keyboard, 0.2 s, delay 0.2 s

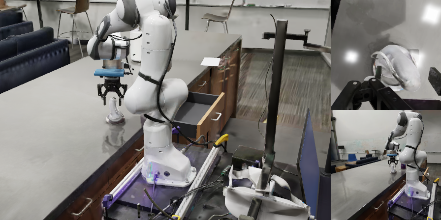R -255 688 1673, -2 98 -22, -99 1 12, 72. Camera 865, 0 39 92, 100 0 0

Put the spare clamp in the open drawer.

> r24 w5 x1
